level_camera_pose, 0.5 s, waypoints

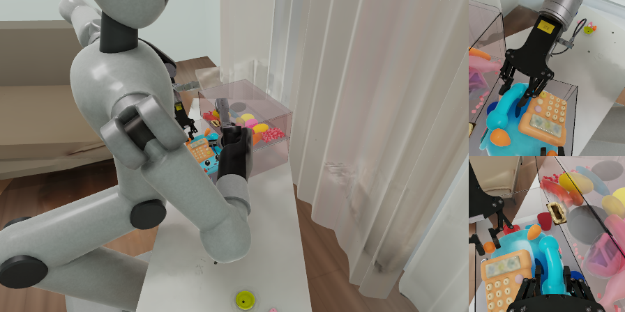R -53 745 1026, -21 59 78, 97 5 23, 32. L -165 743 1054, 37 74 -57, -70 -18 -69, 17. Camera 902, 1 62 79, 100 -1 0
R487686506479559578597505523032 L459686513537574443430482431017

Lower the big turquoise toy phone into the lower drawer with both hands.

R485691510483560578599508515000 L457690520530574441425480437000
